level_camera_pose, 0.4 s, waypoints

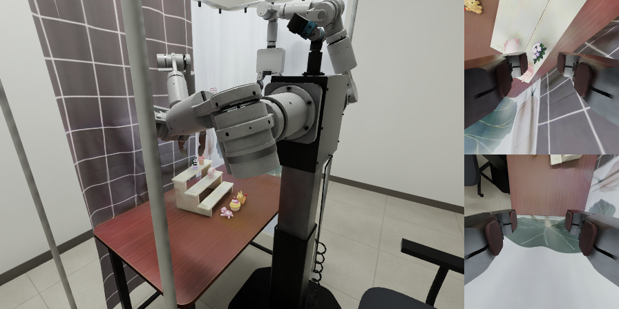R 208 160 1343, -2 100 -3, -80 0 60, 101. L -205 396 1101, -4 97 24, -99 -2 -12, 69. Camera 651, 0 34 94, 100 0 0
R552540586498600497420500560101 L449599525496597524401498488069

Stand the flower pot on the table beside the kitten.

R552540586498600496420500560101 L451615525497597524401499490068
